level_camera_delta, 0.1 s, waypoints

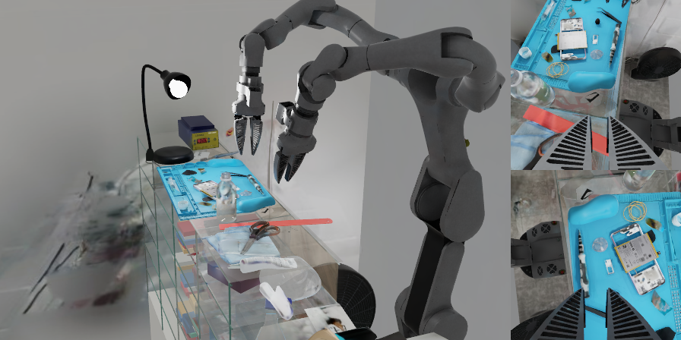R -27 655 1937, -5 98 -17, -98 -9 -19, 31. L 78 643 1667, -21 91 36, 87 0 49, 23. Camera 768, 0 35 94, 100 0 0

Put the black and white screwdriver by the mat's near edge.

R492486504500501500501 L500499500499500499501
